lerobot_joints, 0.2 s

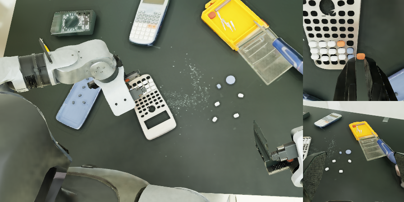R joints 21 -20 -68 -37 30 43 72, 171 -278 162, 89 36 -27, 37 -93 -2, 82. L joints -93 42 -96 0 -1 6 -69, 262 51 34, -1 1 -100, -49 87 1, 9. Camera 10 -214 702, 32 27 -91, 9 -96 -25
{"right_j1.pos": 21.4, "right_j2.pos": -19.9, "right_j3.pos": -67.6, "right_j4.pos": -37.3, "right_j5.pos": 29.9, "right_j6.pos": 43.0, "right_j7.pos": 72.1, "right_grip.pos": 100, "left_j1.pos": -92.8, "left_j2.pos": 41.5, "left_j3.pos": -95.7, "left_j4.pos": -0.2, "left_j5.pos": -1.2, "left_j6.pos": 5.6, "left_j7.pos": -68.9, "left_grip.pos": 11}

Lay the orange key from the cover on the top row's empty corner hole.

{"right_j1.pos": 21.4, "right_j2.pos": -19.9, "right_j3.pos": -67.6, "right_j4.pos": -37.3, "right_j5.pos": 29.9, "right_j6.pos": 43.0, "right_j7.pos": 72.1, "right_grip.pos": 100, "left_j1.pos": -91.9, "left_j2.pos": 36.3, "left_j3.pos": -95.7, "left_j4.pos": 0.7, "left_j5.pos": -0.7, "left_j6.pos": 9.7, "left_j7.pos": -67.9, "left_grip.pos": 2}
